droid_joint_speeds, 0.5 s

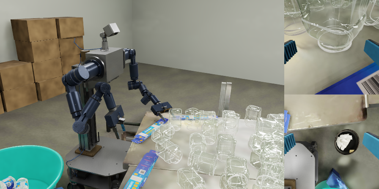R joints 120 -68 59 132 35 -127 -131, 310 -412 143, 29 4 -96, 4 -100 -3, 92. L joints -90 -82 147 -89 44 22 -52, 499 85 52, 72 -59 -37, -64 -77 -2, 91. Camera 918 -1671 909, -33 88 -34, 94 35 0

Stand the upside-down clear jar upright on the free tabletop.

[0.00, 0.00, 0.00, 0.00, 0.00, 0.00, 0.00, 0.00, 0.04, -0.33, -0.20, 0.23, -0.09, -0.07, 0.31, 0.01]
